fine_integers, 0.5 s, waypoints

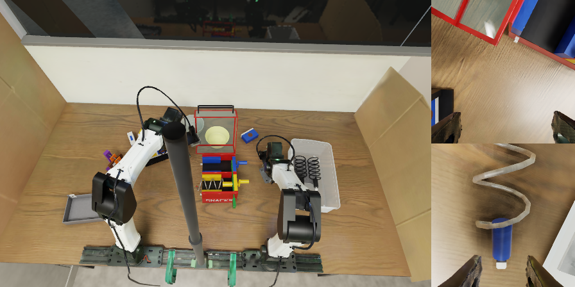R 349 -292 61, 34 -20 -92, 34 -88 32, 35. L 362 98 173, 18 -25 -95, -86 -50 -3, 68. Camera -112 -36 1008, 54 0 -84, 3 -100 2
34893,-29213,6148,27738,5699,4376,3456,36250,9751,17346,25785,-14911,4292,6798

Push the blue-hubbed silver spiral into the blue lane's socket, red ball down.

34774,-29602,5119,27755,5505,4024,3428,42516,25222,17152,28304,-10202,5055,8596
